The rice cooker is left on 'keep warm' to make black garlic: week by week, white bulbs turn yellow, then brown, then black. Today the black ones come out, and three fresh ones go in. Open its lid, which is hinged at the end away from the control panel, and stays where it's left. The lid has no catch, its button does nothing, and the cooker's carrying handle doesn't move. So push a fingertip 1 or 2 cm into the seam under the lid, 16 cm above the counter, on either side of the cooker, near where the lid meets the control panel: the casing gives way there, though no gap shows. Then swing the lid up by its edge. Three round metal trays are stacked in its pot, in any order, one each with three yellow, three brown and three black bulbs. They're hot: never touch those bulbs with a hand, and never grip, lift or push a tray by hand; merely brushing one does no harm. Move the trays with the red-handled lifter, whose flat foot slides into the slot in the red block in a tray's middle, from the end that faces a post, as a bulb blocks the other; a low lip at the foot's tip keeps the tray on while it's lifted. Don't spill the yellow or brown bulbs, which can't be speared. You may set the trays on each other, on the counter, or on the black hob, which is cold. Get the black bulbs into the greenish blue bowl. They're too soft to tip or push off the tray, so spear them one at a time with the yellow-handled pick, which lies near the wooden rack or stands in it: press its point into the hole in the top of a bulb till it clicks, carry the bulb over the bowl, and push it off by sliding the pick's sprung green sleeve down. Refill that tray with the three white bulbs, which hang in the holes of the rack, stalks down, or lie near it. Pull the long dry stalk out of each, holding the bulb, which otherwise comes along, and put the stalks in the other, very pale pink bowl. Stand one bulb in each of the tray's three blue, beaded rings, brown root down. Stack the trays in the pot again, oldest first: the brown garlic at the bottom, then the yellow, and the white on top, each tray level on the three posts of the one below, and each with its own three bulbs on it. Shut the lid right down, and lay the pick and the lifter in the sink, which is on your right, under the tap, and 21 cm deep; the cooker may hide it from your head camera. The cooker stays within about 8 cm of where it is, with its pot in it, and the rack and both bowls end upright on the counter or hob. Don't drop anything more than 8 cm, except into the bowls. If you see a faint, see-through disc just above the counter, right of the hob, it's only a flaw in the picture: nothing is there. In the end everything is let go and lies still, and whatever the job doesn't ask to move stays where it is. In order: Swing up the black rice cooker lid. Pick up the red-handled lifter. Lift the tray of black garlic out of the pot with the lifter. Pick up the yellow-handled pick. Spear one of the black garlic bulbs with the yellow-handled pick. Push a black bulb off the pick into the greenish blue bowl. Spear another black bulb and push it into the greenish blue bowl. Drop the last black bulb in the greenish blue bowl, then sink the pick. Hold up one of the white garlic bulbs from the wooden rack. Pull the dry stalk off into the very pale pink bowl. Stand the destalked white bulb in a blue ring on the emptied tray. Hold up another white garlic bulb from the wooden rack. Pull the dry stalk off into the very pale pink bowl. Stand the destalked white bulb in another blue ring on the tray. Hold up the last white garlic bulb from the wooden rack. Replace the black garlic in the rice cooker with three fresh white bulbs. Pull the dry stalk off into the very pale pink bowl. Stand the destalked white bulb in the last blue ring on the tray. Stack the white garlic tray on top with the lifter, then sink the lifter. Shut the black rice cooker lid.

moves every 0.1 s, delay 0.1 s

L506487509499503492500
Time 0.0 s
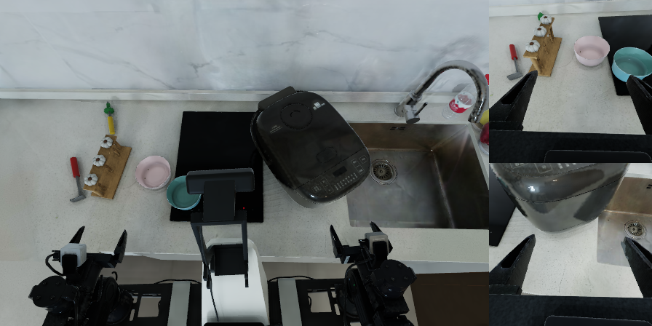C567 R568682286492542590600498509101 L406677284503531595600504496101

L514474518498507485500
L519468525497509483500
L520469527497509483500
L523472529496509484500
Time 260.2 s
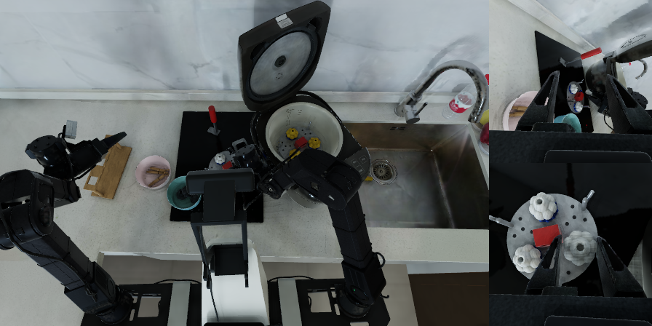C567 R492713346468572561590502544038 L409674351563526573555419481051

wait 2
R501508502
R501515503
R501520501
R501519499
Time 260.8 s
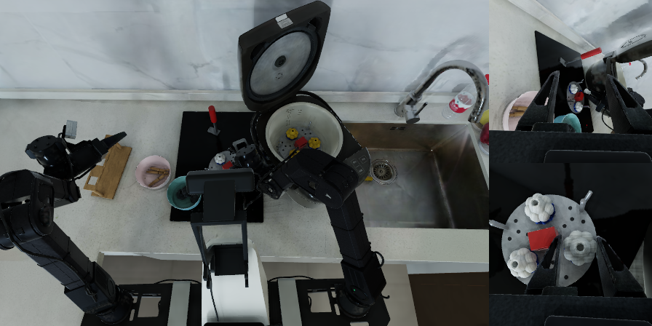C567 R492716347468572562590501544038 L409674351563526573555419481051

R500510499500499500514
R500504499500499500514
R500501499500500500512
hold
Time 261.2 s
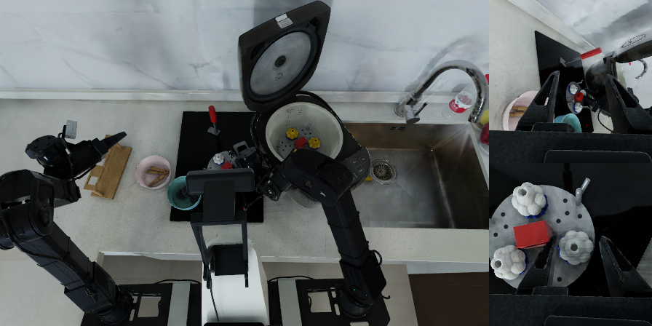C567 R493720347469572562590501544050 L409674351563526573555419481051

hold
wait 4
R501485494
R502469489499500501500
R488457500503501503500
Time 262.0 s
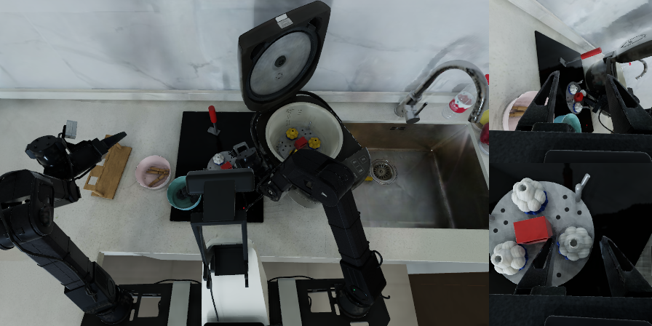C567 R493718345469573561589501545051 L409674351563526573555419481051

R476455514508503504500
R469458527510503504500
R470458534510503504500
R472457539511504504500
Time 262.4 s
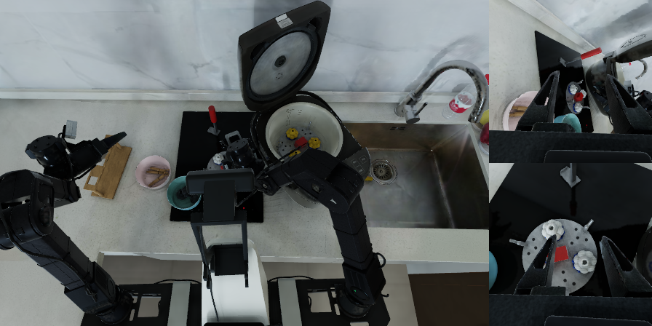C567 R485701351468566569591501541051 L409674351563526573555419481051

R472456538511504504500
R472456537511504504500
R473455537511504505500
R484472523507502503500
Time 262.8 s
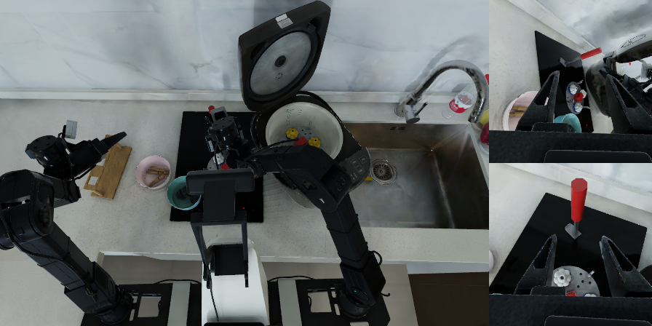C567 R475685366470553579593500536051 L409674351563526573555419481051

R493489508
hold
R499502499
hold
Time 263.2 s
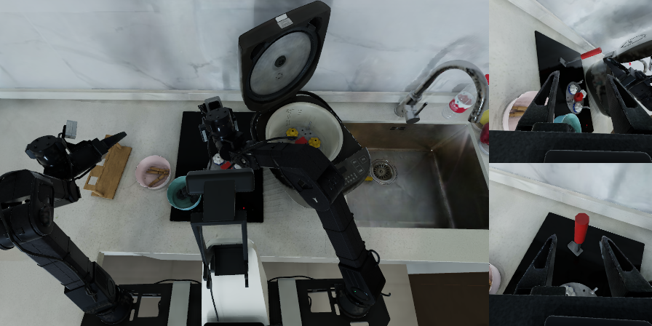C567 R472680370470549582594501534051 L409674351563526573555419481051

hold
hold
R498509511500501500489
R498519523500502500489
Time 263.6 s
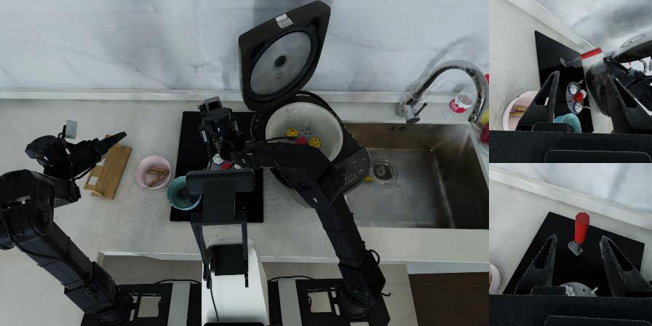C567 R472680370470549582594501534049 L409674351563526573555419481051

R500521521499502499493
R501520520
R497515521
R497511522
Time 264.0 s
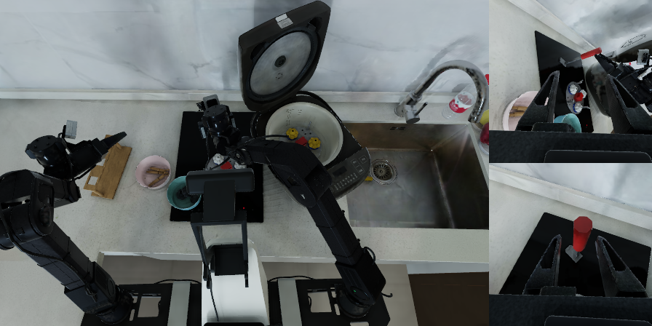C567 R470687377471550582594500533040 L409674351563526573555419481051

R499513519
R500509511500501500460
R501503506500501500460
R502500503500501500474
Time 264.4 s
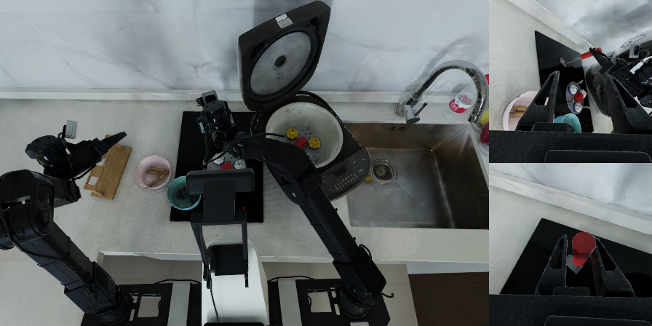C567 R469690382472550582595500533023 L409674351563526573555419481051

R502500502500500500480
R502500502500500500480
R503500502500501500480
R503500502
R502500502
R500483500
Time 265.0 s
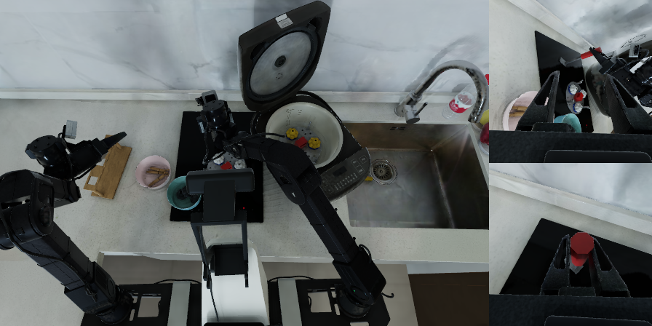C567 R469690382472550582595500532020 L409674351563526573555419481051

R498466498500500501490
R503459487501503502490
R508455476503506503490
R511470467501506502490
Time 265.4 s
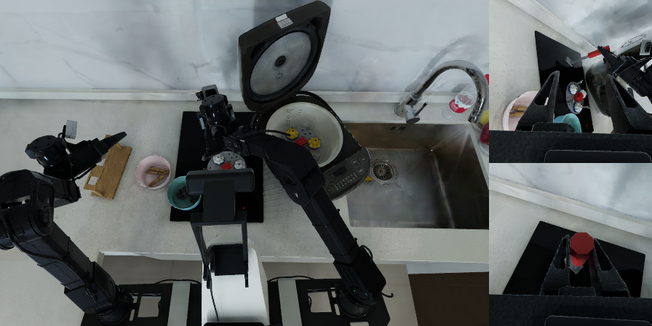C567 R471682380476551583596499529020 L409674351563526573555419481051

R512485463500506502490
R514493464500507501490
R514493464500507501490
R514491464500507501490
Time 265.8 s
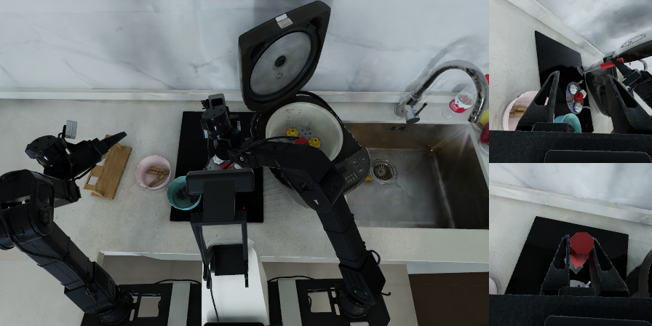C567 R478676368485550585598500518020 L409674351563526573555419481051

R513490465500506501490
R513490465500506501490
R514490464500507501490
R514490465501506501490
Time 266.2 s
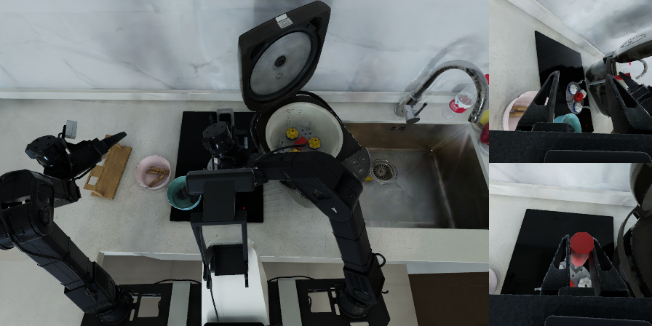C567 R485674356494550586600500507020 L409674351563526573555419481051

R513491466501506501490
R512493469500506501490
R510493473500504501490
R508494478500503501490
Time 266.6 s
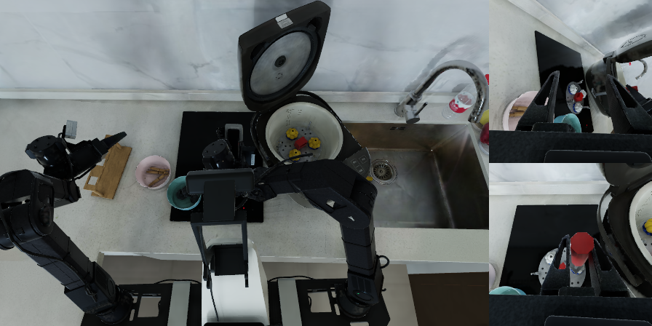C567 R491671344503550587600500497020 L409674351563526573555419481051

R505495485
R502501490500501500490
R502505492
R501507493
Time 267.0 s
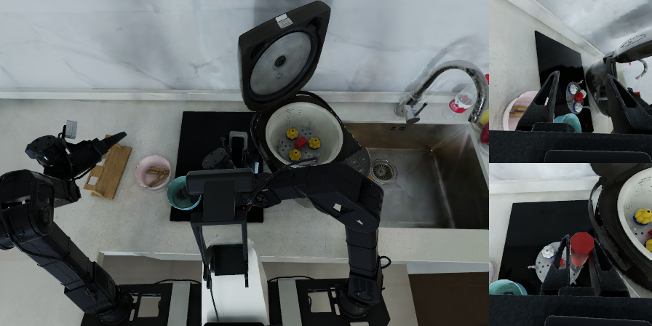C567 R494671339505550586600501494020 L409674351563526573555419481051

R500507493500501501490
R500506494
R500506494
R500507494
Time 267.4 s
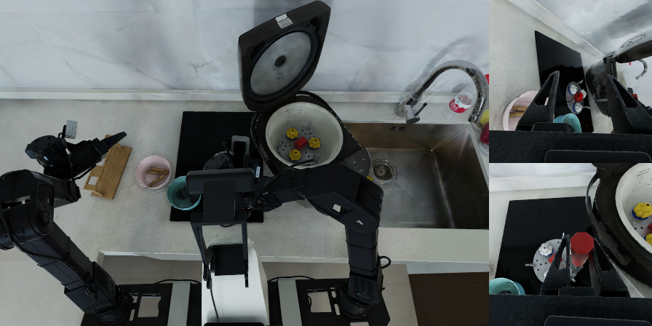C567 R495674338506550586600501492020 L409674351563526573555419481051

R500505495500501500490
R499502496
R498500497
R497499498
